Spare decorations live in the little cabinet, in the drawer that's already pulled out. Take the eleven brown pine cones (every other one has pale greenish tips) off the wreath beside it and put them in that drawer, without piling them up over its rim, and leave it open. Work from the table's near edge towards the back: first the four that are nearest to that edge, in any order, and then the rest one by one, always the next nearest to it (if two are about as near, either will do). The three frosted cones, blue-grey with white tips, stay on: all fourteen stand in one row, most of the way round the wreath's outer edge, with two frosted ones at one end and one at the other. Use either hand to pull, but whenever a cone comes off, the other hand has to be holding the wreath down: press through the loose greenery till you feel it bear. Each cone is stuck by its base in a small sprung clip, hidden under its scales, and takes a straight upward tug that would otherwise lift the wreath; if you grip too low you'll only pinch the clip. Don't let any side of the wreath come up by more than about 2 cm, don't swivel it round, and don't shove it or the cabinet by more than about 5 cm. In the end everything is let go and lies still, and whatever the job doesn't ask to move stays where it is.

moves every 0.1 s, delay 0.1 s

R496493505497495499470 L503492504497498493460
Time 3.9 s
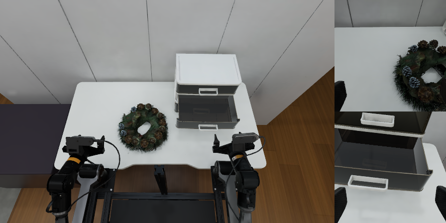C560 R567690329499548588599491506100 L419689327508549587600495494099

R491485509495490498470 L505485509493496486460
R487479514494487497483 L507480514490494481460
R486476516494486496500 L510479516489494479460
R485478518494485495500 L511481519488494479460
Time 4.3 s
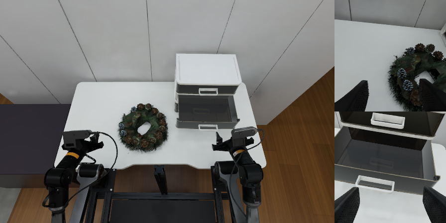C560 R564686333489554583598491519071 L420684331510555583598480501036

R483478519494485494500 L512483520488494479470
R482480521495486494500 L512486522487493479486
R481481522495486494500 L513488522487493480500
R477484522495485494500 L513491524486492480500
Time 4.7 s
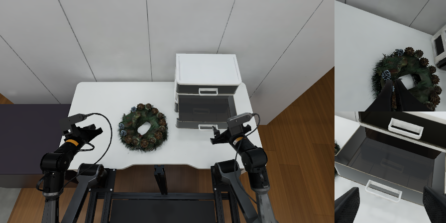C560 R558680339480561576593488535071 L423680338516563576591460514003

R474485522495484494500 L514493524486492481500
R472487523495485494500 L513496525485491482500
R470488523496485494500 L513499526485491483500
R468490523496485494500 L513502526485490483500
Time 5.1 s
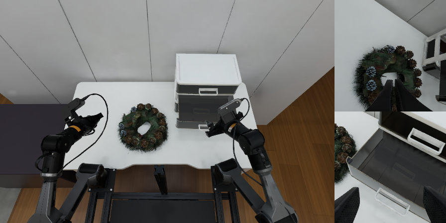C560 R549676345470568567584486552071 L426678346522571567579447530003

R467492523496485494500 L513504526485490484500
R464494522496485493500 L514506526484490484500
R461496520497485494500 L515507526484490485500
R459498518497485494500 L516510525483490486500
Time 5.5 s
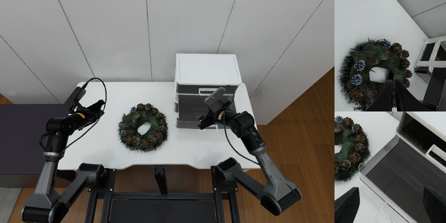C560 R537675352464574556573485566071 L430681355527578557565442549003

R459500517497485493500 L516512524483489486500
R458502515498485493500 L516515523483489487500
R458504513498486493500 L516517522483489487500
R472503509499490495500 L512512515488493491500
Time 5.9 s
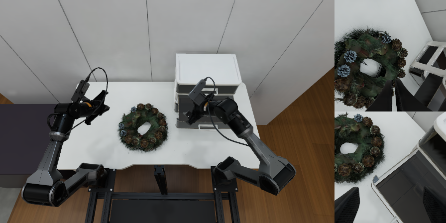C560 R523677356462580546561485578071 L433686363531584545550446567003

R472504508500490495500 L512513514487492492500
R467505507500489495500 L513515515486491492500
R473504505500491496500 L511512512489493493500
R472506504500491495500 L512516511487492493500
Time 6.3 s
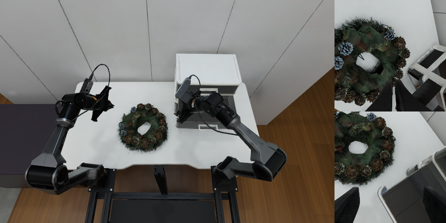C560 R513680358461583539551484585071 L436691368533587536539453579003

R468507504500490495500 L513519513486491492500
R461510502499488494500 L515525515483489492500
R459513500499487494500 L516528514481488492500
R472509500500491495500 L512518509487492494500
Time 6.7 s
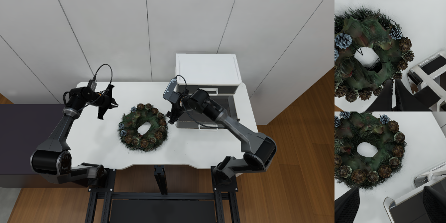C560 R502684358461586533540484590071 L439699372535590525526464590003

R472510499500491495500 L512519507487491494500
R469511498500490495500 L513523508485490494500
R463515495500488495500 L515529508482488494500
R462518492500488494500 L516532507480487495500
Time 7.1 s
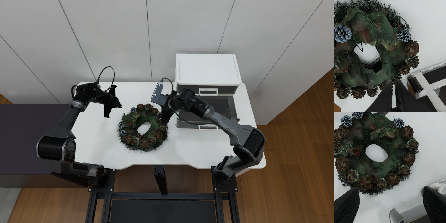C560 R492689357463589527530484594071 L442707375537591515514478597003

R473512495501492496500 L512521504486491496500
R476510495501492496500 L511520502487492497500
R478509496501493497500 L511519501488493497500
R478510495501492497500 L511521501487492497500
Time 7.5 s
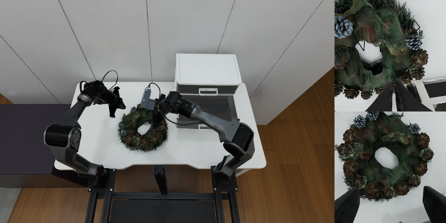C560 R483694354464591522521484597071 L445715377538592506503492600003

R485506496501495498500 L509514499491494497500
R488505497501495498500 L508511498492495498500
R488503497502496498500 L508509498493496498500
R488504497502496498500 L508510499493496498500
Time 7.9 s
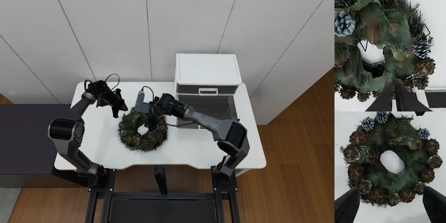C560 R478697352466592520515485598071 L446720377539592501496501600003

R490504498501496498500 L507509498493497498500
R492503499501497499500 L507507498494497499500
R492503499501497499500 L507507498494497499500
R492502498501497499500 L507506498494497499500
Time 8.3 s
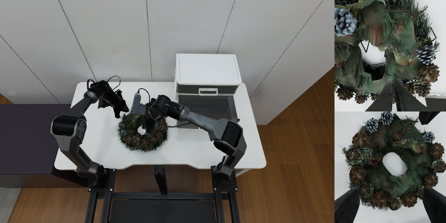C560 R476699351467592519513484598071 L447723378539592497492506600003

R491502498501496499500 L506507498494498498500
R493501499501497499500 L505505497496499498500
R496499500 L505502497497499498500
R498498500 L504500498
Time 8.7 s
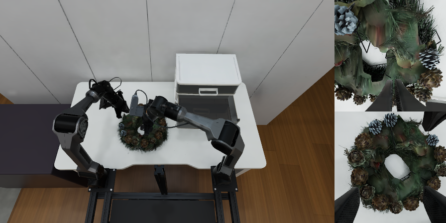C560 R474700350467593518510485598071 L448724377540592495491509599003

R498498500 L503500498
R498498500 L503500498
R498498501 L503500498
R499498501 L503500498
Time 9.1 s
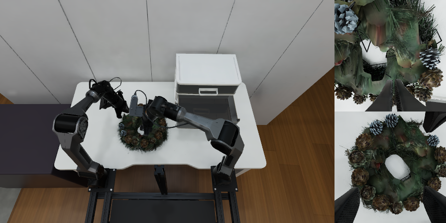C560 R473700350467593518510484598071 L448725377540591494490510599003

L502500499
hold
hold
hold
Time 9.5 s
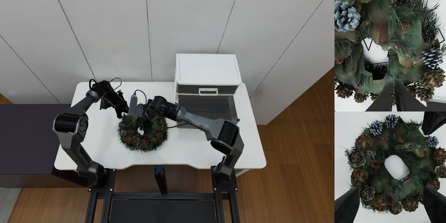C560 R473699350467593518509484598071 L449725377541591494490511599003

R500500500500500500487 L503504500498500501500
R500500500500500500487 L505508500496500502500
R500500500500500500493 L510520500491501504500
L513531500487501506500
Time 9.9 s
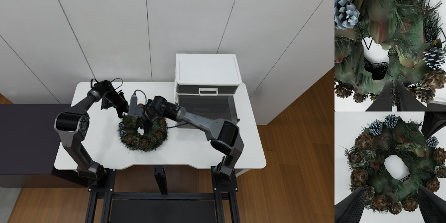C560 R473699350467593518509484598059 L451727377541591490490516598003

L513536500486501507500
L507540499490501506500
L502542499496501504500
L499543500
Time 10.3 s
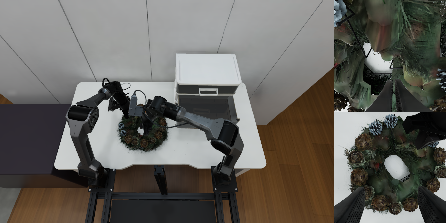C560 R473699350467593518509484598059 L455739377536590477489529595003

R499514495498499496500 L494539497500501503500
R497528489496498492500 L491534492499502503500
R497537486495497490500 L490528489498502503500
R498541484494497489500 L488525488498502504500
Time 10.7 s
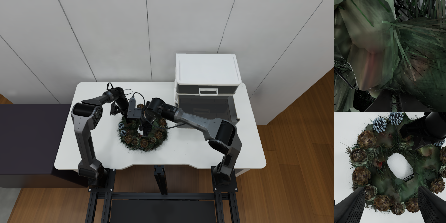C560 R472705348472595515506486599059 L454749375534591476489529595002

R499543483493497488500 L486527486496502505500
R500541484493497488500 L484530483495502506500
R501531487495498491500 L485530483495502506500
R500524489495499493500 L483533480494503506500
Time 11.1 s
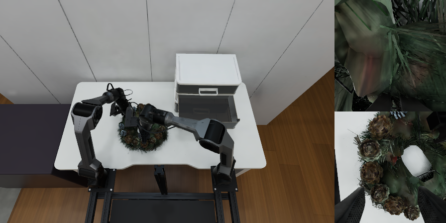C560 R472718343484598509500491600059 L454750375534591477489529595002

R499520490496499495500 L482536478493503507500
R499520490496499495500 L481537477493503507500
R499517491496499496500 L481539475492503508500
R499513492497500496500 L480540474492504508500
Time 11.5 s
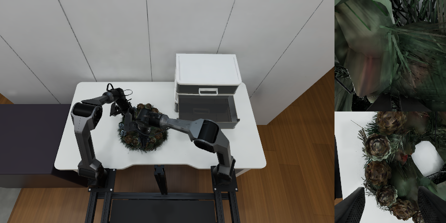C560 R472724341490599506498494600059 L454750376534591477489528595002

R499510493497500497500 L480540474492504508500
R499509493497500498500 L479540473491504508500
R500508494497500498500 L479541472491504508500
R499508494497500498500 L479542472491504508500
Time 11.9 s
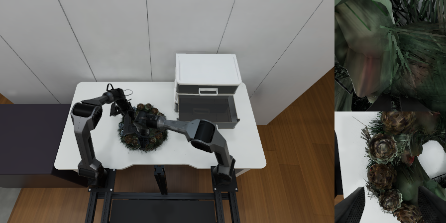C560 R471728340493600504497496600059 L454750376534591478489527596001

R499508494497500498500 L478543471491504509500
R499505495 L478543471491504509500
R500503496 L478543471490504509500
R500501496 L478543471490504509500
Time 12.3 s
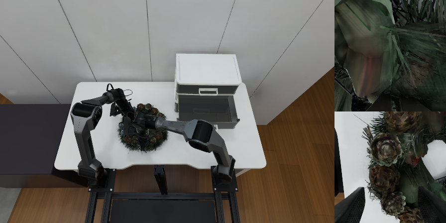C560 R471729339495600503496497600059 L454750376534592478489527596001

R500500496 L478542471490504508500
R500500497 L478542471490504508500
R500500497 L478543471490504509500
R500500497 L478543471490504509500
L478542471490504509500
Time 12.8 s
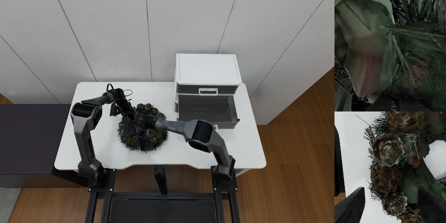C560 R471729339494600502497498600059 L454750376534592478489527596001

L478543471490504509500
L478543471490504508500
L478543471490504508500
R499514499500500498500 L478543471490505509500
R499525498499500497500 L478544470490504509500
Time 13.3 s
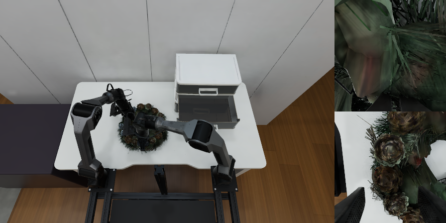C560 R471730338495600501497498600059 L454750376534592478489527596001

R499526498 L478544470490504509500
R499523499 L478544470490505509500
R498520500 L477545469490505509500
R497514500 L477545469490505509500
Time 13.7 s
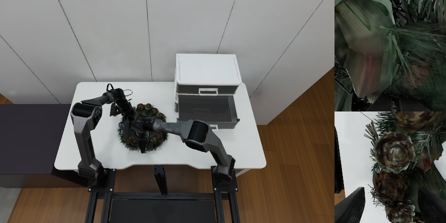C560 R471737337498600500496500600059 L454750376534592478489527596001

R498510500 L477546468489505509500
R499506501501501501460 L477546468489505509500
R499504501501501501460 L477546468489505509500
R499504501501501500460 L477546468490505509500
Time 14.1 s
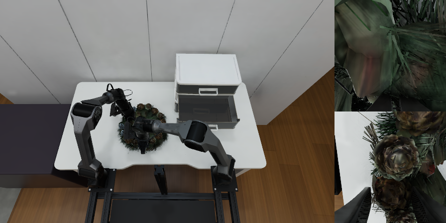C560 R471739337498600500496500600037 L454750376534592478489527596001

R500503501501501500464 L477546469490505509500
R499503500500501500464 L477546468489505509500
R500503500500500500464 L477546468489504509500
R500497500 L477546469489504509500
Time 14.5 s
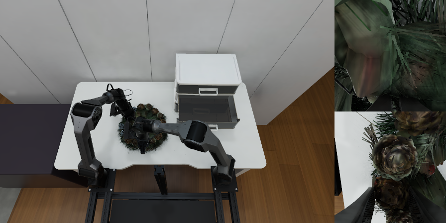C560 R471739337498600500497500600037 L454750376534592478489527596001

R500492500 L477546469489505509500
R500489500 L477546468489505509500
R500487500 L477546468489505509500
R499484501 L477546469489505509500
R499482501 L477546469489505509500
R500481501 L477546468489505509500
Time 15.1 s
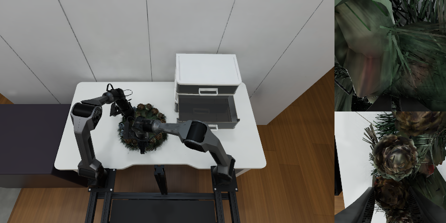C560 R470738338498600501496499600037 L454750376534592478489527596001

R500480500 L477546468489505509500
R500481500 L477546468489505509500
R500482500 L477546469489505509500
R500484500 L477546468489505509500
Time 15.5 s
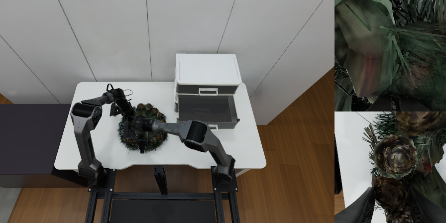C560 R471737338499600500496499600037 L454750376534592478489527596001

R499484500 L477546468489505509500
R500487500 L477546469489505509500
R500496500 L477546469489504509500
R500502499 L477546469489504509500
